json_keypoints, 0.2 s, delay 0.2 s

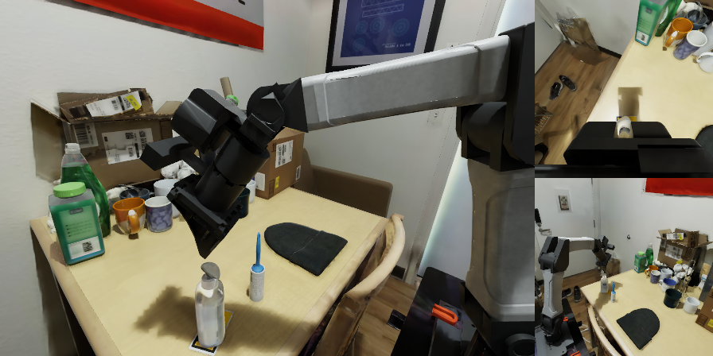R 383 226 184, 50 25 -83, 45 -89 1, 0. Camera 107 409 425, 61 -72 -33, -75 -66 5
{"arm": {"points": [322.4, 195.9, 283.2, 378.4, 234.4, 183.8, 387.4, 216.6, 184.0]}}

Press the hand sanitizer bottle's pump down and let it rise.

{"arm": {"points": [314.8, 191.8, 260.2, 370.5, 230.2, 160.6, 379.5, 212.4, 160.8]}}
